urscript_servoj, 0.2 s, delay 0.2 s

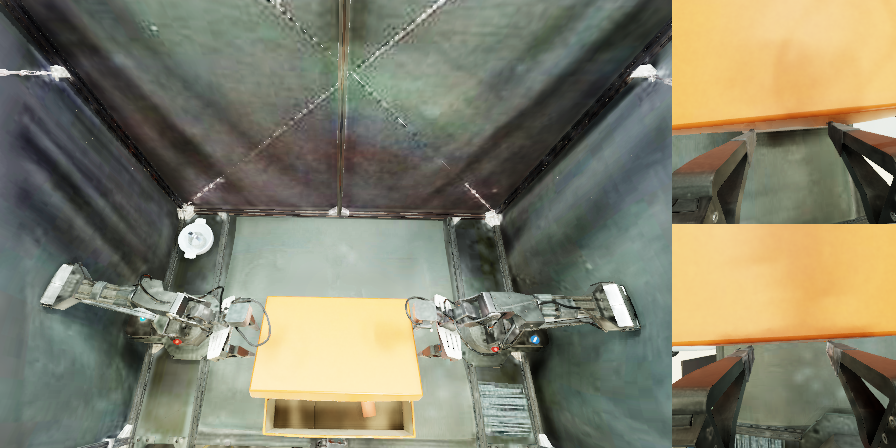R joints 2 -40 35 14 63 4, -58 -210 259, -23 51 -83, 96 0 -27, 61. L joints -9 -49 45 -9 50 -11, -66 215 248, -23 -64 -73, -96 2 28, 61. Camera -167 4 1136, 45 1 -90, 2 -100 1
servoj([0.0278, -0.7035, 0.6163, 0.2456, 1.1005, 0.0666]) # right
rq_move(4) # right
servoj([-0.1551, -0.8487, 0.7840, -0.1652, 0.8773, -0.1866]) # left
rq_move(5) # left

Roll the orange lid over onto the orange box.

servoj([0.2528, -0.5967, 0.5468, 0.0773, 1.0572, 0.3447]) # right
rq_move(1) # right
servoj([-0.4218, -0.8030, 0.7806, 0.1229, 0.7795, -0.5502]) # left
rq_move(1) # left
